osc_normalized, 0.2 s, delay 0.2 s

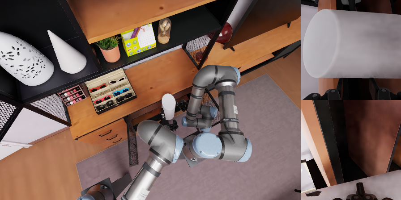R 361 -415 -498, 70 56 -44, -55 4 -83, 0. L 349 -278 -485, 86 -34 -39, -39 6 -92, 44. Camera 53 -28 644, 35 -17 -92, -44 -90 0

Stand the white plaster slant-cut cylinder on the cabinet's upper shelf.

[-0.015, -0.016, -0.066, 0.003, -0.003, -0.011, 0.99, -0.011, -0.014, -0.067, -0.004, 0.001, -0.016, 0.00]
